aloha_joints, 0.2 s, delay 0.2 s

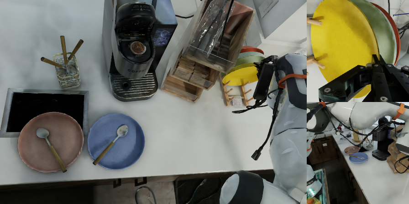R joints -27 38 -11 -79 68 146 6, 737 -461 192, 77 -3 -64, 64 2 77, 3. Camera 300 201 864, 36 -27 -89, -10 -96 25
[-0.478, 0.670, -0.196, -1.379, 1.188, 2.554, 0.097, 0.04]

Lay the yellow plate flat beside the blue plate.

[-0.507, 0.576, -0.167, -1.464, 1.270, 2.562, 0.006, 0.00]
